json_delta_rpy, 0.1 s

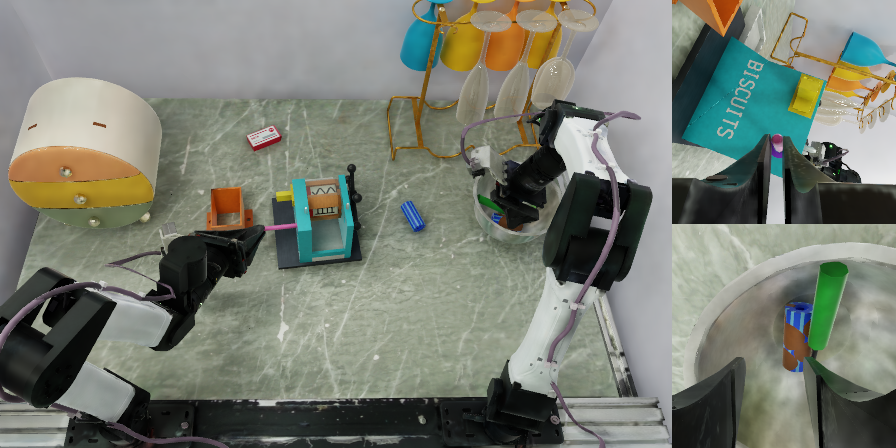R 380 -375 79, 2 35 -94, 98 -19 -5, 40. L 319 114 110, 89 -35 -31, 34 4 94, 7. Camera -180 3 960, 52 -4 -85, -2 -100 3

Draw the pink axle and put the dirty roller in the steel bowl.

{"right": {"position": {"x": 2.5, "y": 6.5, "z": 11.4}, "rotation": {"roll": -0.8, "pitch": -0.1, "yaw": -4.3}, "grip": 0.47}, "left": {"grip": 0.00}}
